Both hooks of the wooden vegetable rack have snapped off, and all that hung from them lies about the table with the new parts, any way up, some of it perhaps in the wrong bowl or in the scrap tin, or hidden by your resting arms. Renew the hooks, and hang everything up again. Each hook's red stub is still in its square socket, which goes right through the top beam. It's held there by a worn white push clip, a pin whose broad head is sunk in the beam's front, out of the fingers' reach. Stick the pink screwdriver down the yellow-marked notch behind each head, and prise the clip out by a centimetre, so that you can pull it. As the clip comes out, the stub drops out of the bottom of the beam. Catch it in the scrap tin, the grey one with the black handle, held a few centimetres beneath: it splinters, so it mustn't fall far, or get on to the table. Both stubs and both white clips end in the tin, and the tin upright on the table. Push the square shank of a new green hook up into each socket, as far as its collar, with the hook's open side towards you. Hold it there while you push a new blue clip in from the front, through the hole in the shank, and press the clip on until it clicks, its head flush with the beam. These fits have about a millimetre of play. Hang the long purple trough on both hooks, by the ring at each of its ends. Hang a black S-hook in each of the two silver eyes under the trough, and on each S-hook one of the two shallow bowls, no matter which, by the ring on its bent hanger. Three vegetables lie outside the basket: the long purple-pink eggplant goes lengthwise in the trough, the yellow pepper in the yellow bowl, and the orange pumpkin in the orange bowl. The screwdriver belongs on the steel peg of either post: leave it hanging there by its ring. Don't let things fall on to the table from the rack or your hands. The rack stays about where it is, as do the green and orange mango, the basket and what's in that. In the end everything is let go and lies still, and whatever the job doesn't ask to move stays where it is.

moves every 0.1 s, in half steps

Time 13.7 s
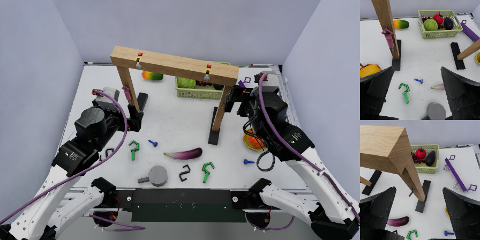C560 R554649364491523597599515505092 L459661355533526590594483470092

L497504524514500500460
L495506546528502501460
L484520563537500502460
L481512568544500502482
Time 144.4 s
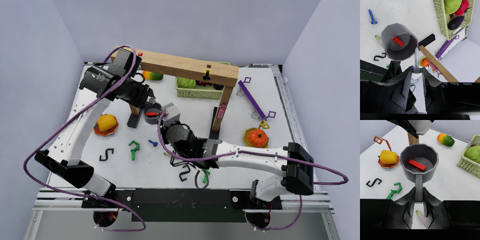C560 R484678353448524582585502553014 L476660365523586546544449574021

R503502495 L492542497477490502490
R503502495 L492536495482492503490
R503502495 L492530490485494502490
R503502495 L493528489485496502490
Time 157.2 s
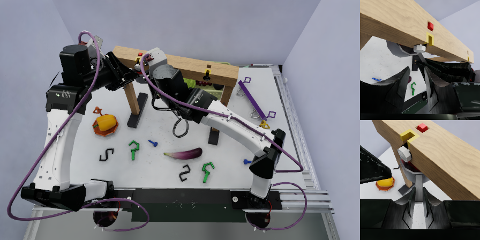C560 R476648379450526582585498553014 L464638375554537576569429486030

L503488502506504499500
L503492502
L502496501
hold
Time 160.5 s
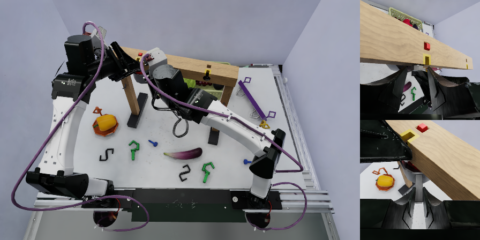C560 R476648379450526582585498553014 L465637384555535576569429483040

L500500500500500500495
L500498500500500500495
L501500498500500500492
L500500500500500500492
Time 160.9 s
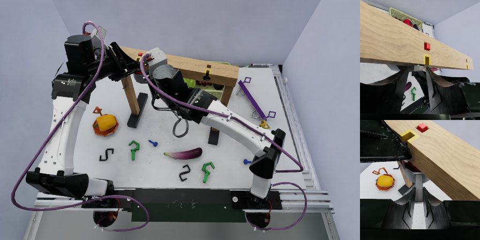C560 R476648379450526582585498553014 L465637384555535576569429483033

L500500500500500500492
L501500498500500500492
L501500498500500500492
L501500498500500500492
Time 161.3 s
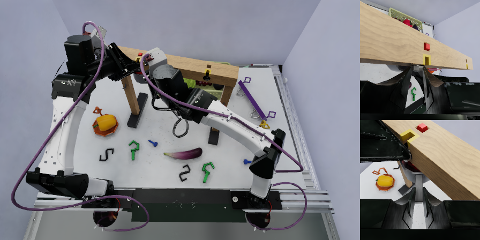C560 R476648379450526582585498553014 L465636384555535576569429483023

L501500498500500500492
L501500498498500499492
L501502498498500499495
L501502498498500499495
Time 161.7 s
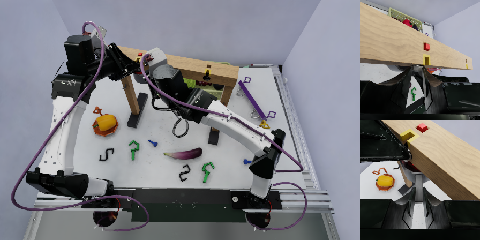C560 R476648379450526582585498553014 L465636384555535576569429482022

L496512483494500501506
L491524469490502501500
L491524459490502501500
L490524449490502501500
L490524444490502501500
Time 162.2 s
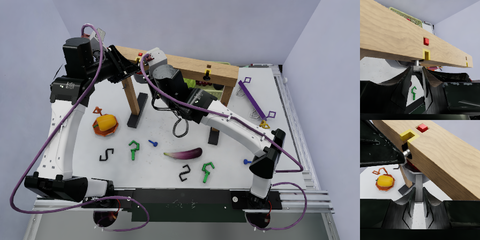C560 R476648379450526582585498553014 L465636381555535576569430482022

L491524447490504501500
L491524447490504501500
L492524453490504501500
L494526456490504501500
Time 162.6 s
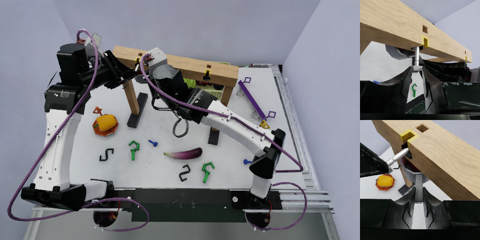C560 R476648379450526582585498553014 L463636375555534576569430482022

L496526462490504501500
L497526467488504500500
L496526476489504498500
L499526483489504498500
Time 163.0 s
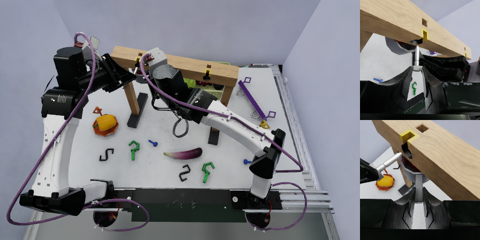C560 R476648379450526582585498553014 L462636372555534576569430482022

L503516492494502499500
L507502497497502498500
L507502497
L504502498
L503502499
L503502499
L503502499
L503502499
L503502499
hold
L504502498
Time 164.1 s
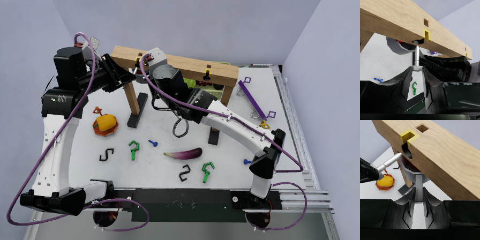C560 R476648379450526582585498553014 L462636373555535576569430482022

L502502497
L502502497
L502502497
L502502497
R491512485502492504490 L495516490485492498490
R481524469504484505490 L488532481472480496490
R479546451504474505490 L486542477462474497490
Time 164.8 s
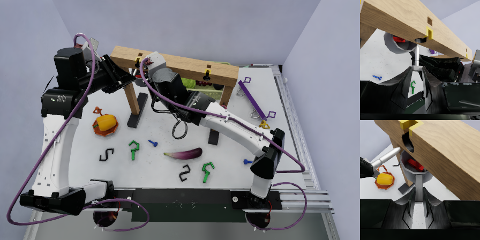C560 R475655379448529581584497555014 L462638372552539576569428489021

R481540441506468509490 L486546473457470497490
R480510438509468515490 L487540475463474498490
R478496434512468519490 L487542483464472497490
R476496433513466520490 L489544488464472497490
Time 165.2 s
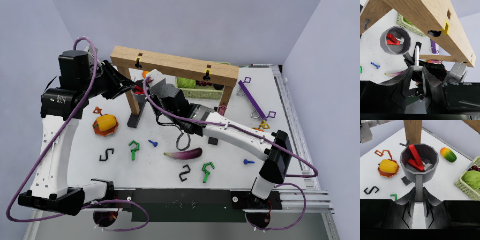C560 R474667372439531573576497565014 L461642368544550574568427509021

R479508435512468519490 L491542492464474497490
R488518440509472513490 L493546496460472496490
R493518446507476511490 L493550496457468497490
R501518446506478509490 L495554492453464496490
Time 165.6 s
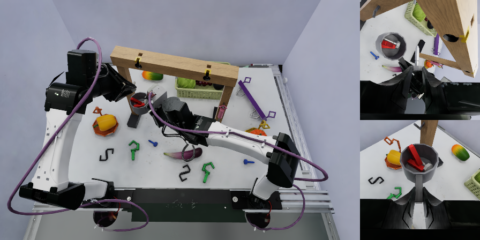C560 R474677365431531566568497573014 L461647369537561570563428529021

R504516448505480508490 L495556490453464496490
R500500458506484509490 L491544487463470498490
R496480469507488511490 L491546487463470498490
R492468479507492511490 L492546486461468499490
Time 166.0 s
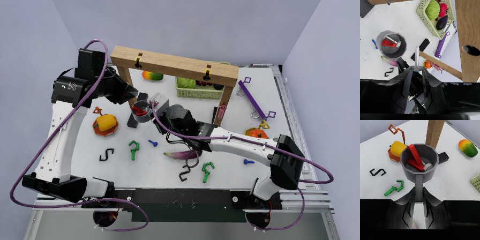C560 R475682361428532562564497577014 L461653368530572562556434550021

R493464481507494511490 L497548486457466497490
R495466482505494510490 L497550486458468500490
R497468482505494510490 L495548485462470500490
R497470482505494508490 L495538485468476501490
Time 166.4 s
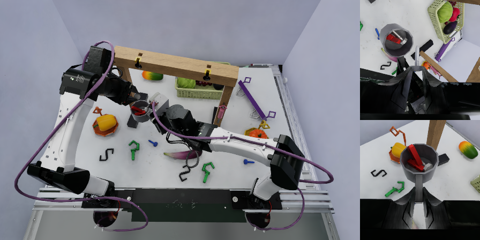C560 R474682361427530561564497577014 L462658368525582552547443567021

R499470483505496508490 L495532485476482501490
R499472483505496508490 L496530488477484502490
R498472485505496508490 L496530488479486503490
R498472485505496508490 L497532489479488503490
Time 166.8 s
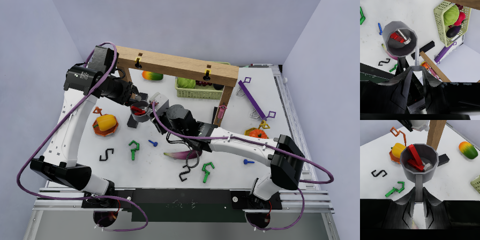C560 R474682360427530561564497577014 L463661368522586547541448575021

R498472485505496508490 L496526488483492504490
R498472485505496508490 L494518487488494504490
R498472485505496508490 L492512486491496506490
R498474485505496508490 L494512487492498505490
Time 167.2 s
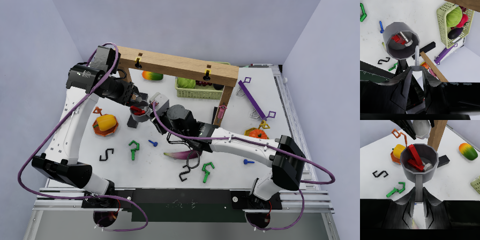C560 R474680359426528561563497578014 L463662368522587545539450578021

R499482490503496507490 L494512487494498506490
R499494494 L493512489494498506490
R500506500 L493512489494498506490
R500510500 L493512489494498506490
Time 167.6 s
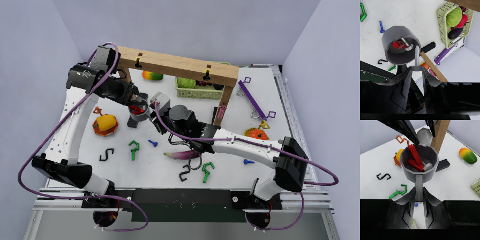C560 R474677358424525560562498578014 L463662368521587545539451578021

R500510500 L493512489494498506490
R500510500 L493512489494500506490
R502510501 L493512489494500506490
R502510501 L493512489494500506490
R500510500 L494512487494500506490
R500508500 L493512489494498506490
R502508501 L493512489494498506490
R500508500 L495512490494500506490
R500508500 L495510490494500506490
R500508500 L495510490494500506490
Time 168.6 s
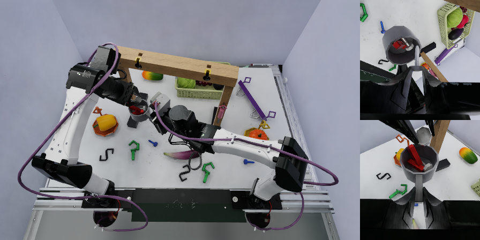C560 R474677358424525560562498578014 L462663368521587544539451578021

R500508500 L495510490495500504490
R500508500 L496510491495500504490
R502508501 L496510491495500504490
R500508500 L495510492495500504490
R500508500 L496510491495500504490
R499506502 L496510491495500504490
R499506502 L496510491495500504490
R500506500 L496510491495500504490
R499506502 L496510491495500504490
R500506500 L495508492
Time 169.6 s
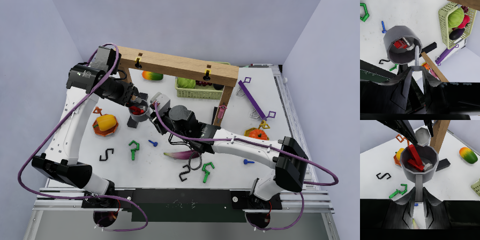C560 R474677358424526560562498578014 L462663367520588543540452578021

R499506502 L497508493
R499506502 L498506496
R500506500 L497506498
R500506500 L498504499
R499506502 L498504499
R499506502 L498504499
R500506500 L498504499
R499506502 L498504499
R500506500 L498504499
R499506502
R499506502 L498504499
R499506502 L498504499
R499506502
R500506500 L499512502
R499506502 L501520506503498499490
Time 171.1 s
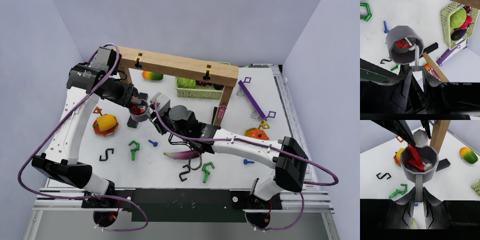C560 R474677358424526560562498578014 L462664367519589542540454579021

R499506502 L501530506
R500506500 L502528508
R501506503 L504514509509500496490
R501506503 L504508509512500496490
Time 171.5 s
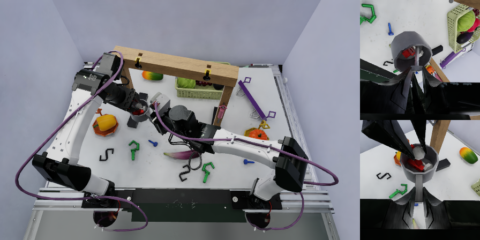C560 R474677358424526560562498579014 L462671366518590539540457581021

R501506503 L504504509512500496490
R501506503 L503504507509500496490
R501506503 L501502506509500496490
R501506503 L502504504507500497490
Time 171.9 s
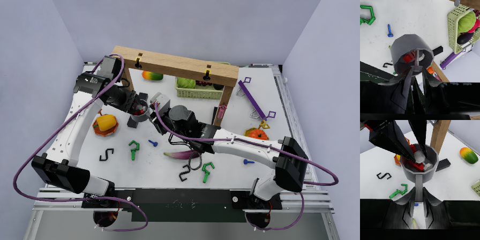C560 R474677358424526560562498579014 L462674366518590540540456580021

R501506503 L502506501507500497490
R501506503 L501504503507500497490
R501504503 L501500503507500497490
L501494503507500497490
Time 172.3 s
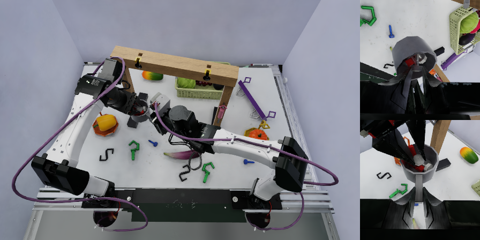C560 R474678358424526560562498579014 L462676366518590539540457581021

L501490503507500497490
L501490503507500497490
L501490503507500497490
L501490503507500497490
L501490503507500497490
L501490503507500497490
L501490503507500497490
L502494501
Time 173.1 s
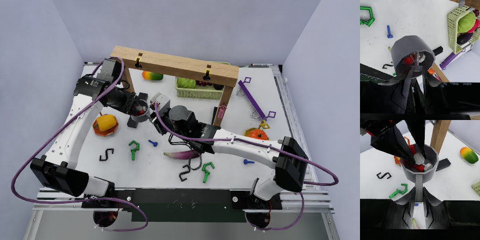C560 R474678358424526560562498579014 L462675366519589542540454579021

hold
hold
hold
hold
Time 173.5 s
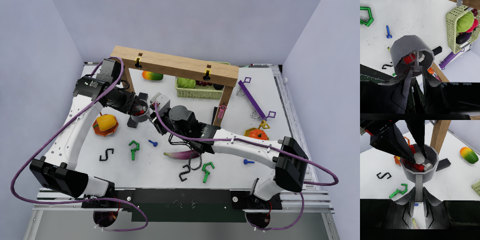C560 R474678358424526560562498579014 L462674366519589542540454579021

L502502501500500500514
L500500500500500500509
L500500500500500500507
hold
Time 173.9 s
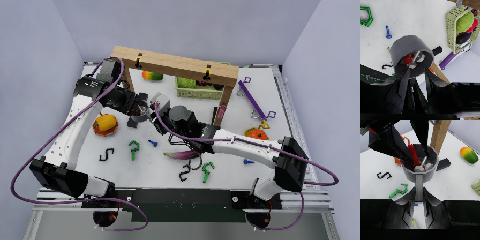C560 R474678358424526560562498579014 L462674367519589542540454579030

hold
hold
hold
R501514479502506504490 L496480491494500501500
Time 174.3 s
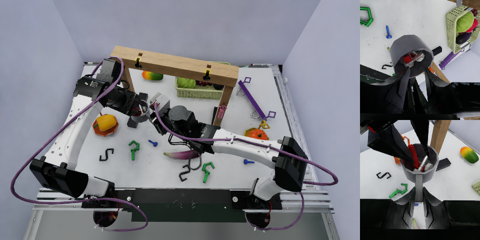C560 R474678358424526560562498579014 L462674367519589542540454579030

R504528460504510509490 L494458480491500504500
R507546440501510510490 L495444482493500503500
R505546428500508512490 L496444491497500501500
R508524432501510517490 L495460492
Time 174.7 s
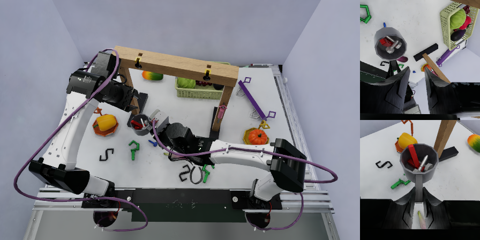C560 R474692349426530560562496578014 L462665366520587545540451578030

R507488459503512521490 L497480493492500502500
R510484461502512523490 L498492496492500502500
R510490457502512523490 L497504493492500502500
R514510443502512520490 L499504494493500503500
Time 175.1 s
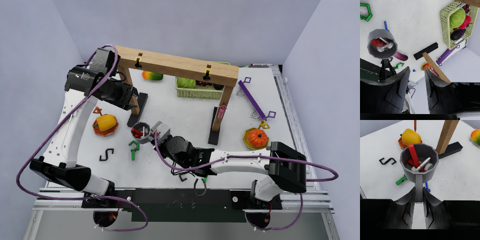C560 R475697341426527562564497577014 L461663365519588544540452578030

R512508451499508516490 L498502499
R512510451499510516490 L498504499
R514512455498512518490 L498504499
R517528442499512516490 L498506499
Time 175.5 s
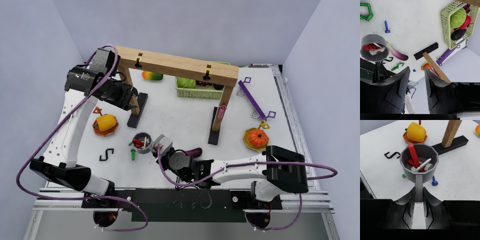C560 R476702332426524563565499576014 L461663365519588543540453579030

R514526452497508512490 L498506499
R516530456497510512490 L498506499
R517538458496512510490 L498506499
R522552446497510508490 L498506499
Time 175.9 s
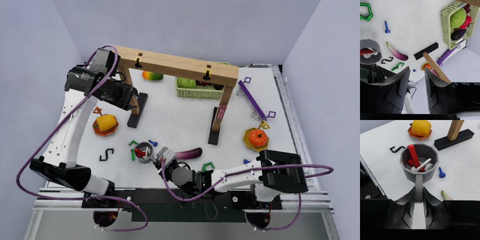C560 R477708323426522563565501576014 L461663365519588543540453579030

R517546450497508505490 L498506499
R520544453497506505490 L500506500
R519538458497508508490 L500504500
R521542454497506508490
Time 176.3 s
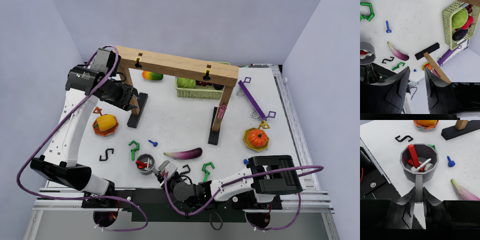C560 R479715314425522562564501577014 L461664365519589542540454579030

R521538463497506505490
R517536480498506503490
R512530496498506503490
R510530499499506502490
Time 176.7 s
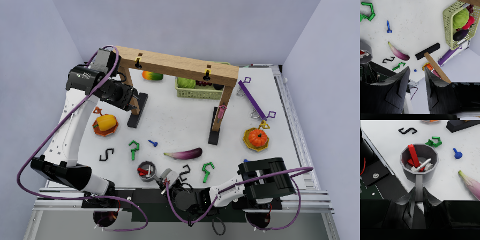C560 R480721310424522561563501578014 L461664365518589541540455580030

R511534497
R511528497
R511526497
R512518500
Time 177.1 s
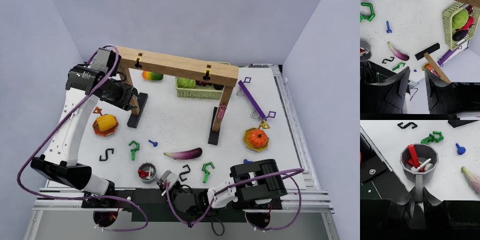C560 R480725310424523561563501578014 L461664365518589542540455580030

R513518501498504499490
R513518501
R513522501499504497490
R515526502500504496490
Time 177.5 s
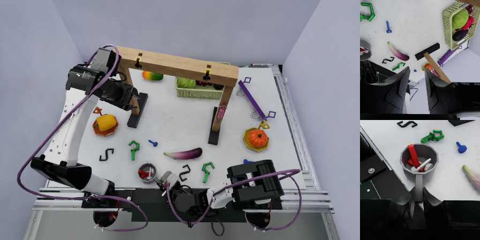C560 R480727310424522561563501578014 L461664365518589542540454579030

R515522502500504496490
R513514501
R513508501
R512508500
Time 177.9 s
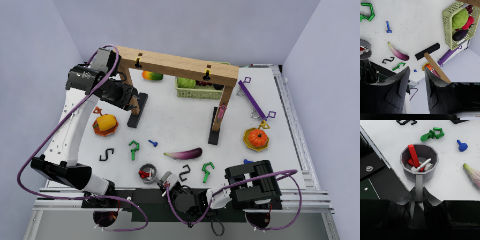C560 R480728310424523561563501578014 L461664365518589542540454579030

R513508501
R513508501
R513508501
R513510501
R513508501
R513508501
R513510501
R513510501
R513510501
R513510501
R513510501
R512508500
R509506501
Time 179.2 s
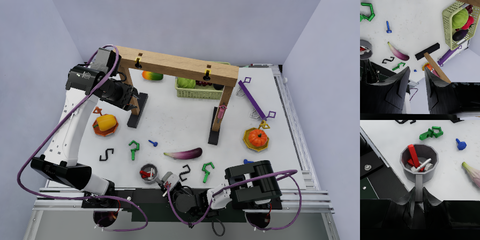C560 R481728310425523562564500577014 L461664365518589542540454579030

R506504501
R504504500
R504504500
R504504500
R504504500
R504504500
R503504499
R503504499
R502504501
R502504501
R502504501
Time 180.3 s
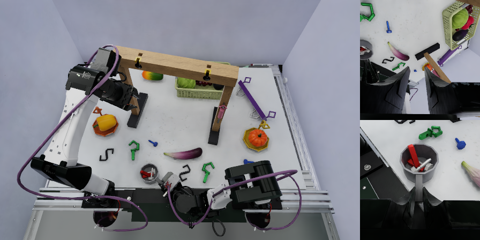C560 R482728310425523562564501577014 L461664365518589542540454579030

R502504501499502497526
R502504501499502497526
R502504501499502497523
R501504498
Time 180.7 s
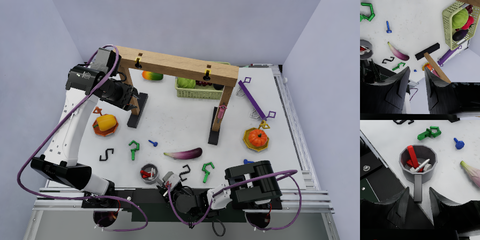C560 R482728310426523563565501576038 L461664365518589542540454579030

R501504498
R501504498
R499504497
R519492488
R537480478500500493500
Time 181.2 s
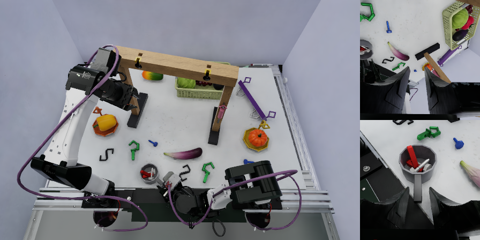C560 R483728310426522563565501576038 L461664365518589542540454579030

R550480470504498486500
R552482469507496481500
R554510475514492466500
R559538481520488449500
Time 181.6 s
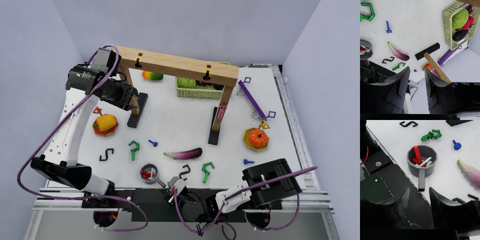C560 R487722304424523561563499578038 L461664365518589542540454579030

R555544487524482439500
R549540493527480434500
R538528500524476435500
R523520498523470434500
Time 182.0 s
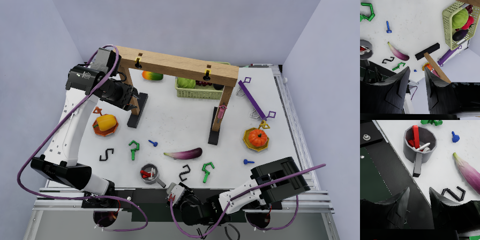C560 R493726302427535559554476581038 L461664365518589542540454579030

R511510497515466434500
R509504501513466435500
R512502507508466434500
R515502510508466434500
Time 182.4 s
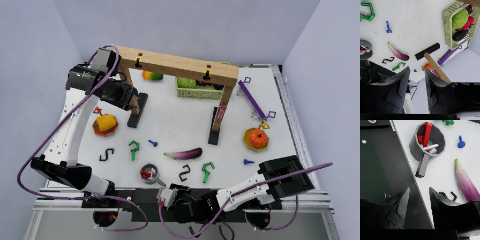C560 R491725302430549552536461585038 L461664365518589542540454579030

R520502510504464434500
R522500509502462437500
R526498511498460440500
R530496512497458441500
